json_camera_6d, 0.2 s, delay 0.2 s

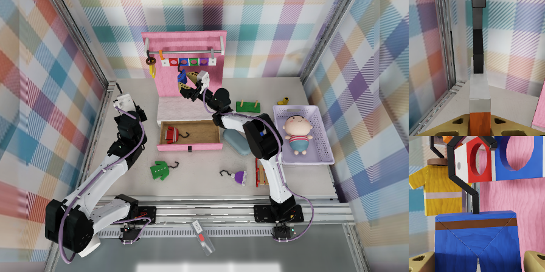R -85 -236 904, -81 -58 -5, 51 -75 43, 54. L -296 -124 812, -41 -75 52, 91 -37 20, 10. Camera 954, -1 -50 -87
{"right": {"position": [-0.085, -0.236, 0.904], "rotation": [0.285, -0.320, -0.904, 0.512, -0.746, 0.426], "gripper": 0.054}, "left": {"position": [-0.296, -0.124, 0.812], "rotation": [-0.044, -0.553, -0.832, 0.910, -0.367, 0.195], "gripper": 0.010}}

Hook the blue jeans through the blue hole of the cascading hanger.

{"right": {"position": [-0.073, -0.252, 0.920], "rotation": [0.283, -0.308, -0.908, 0.536, -0.735, 0.416], "gripper": 0.014}, "left": {"position": [-0.296, -0.124, 0.812], "rotation": [-0.044, -0.553, -0.832, 0.910, -0.367, 0.195], "gripper": 0.000}}
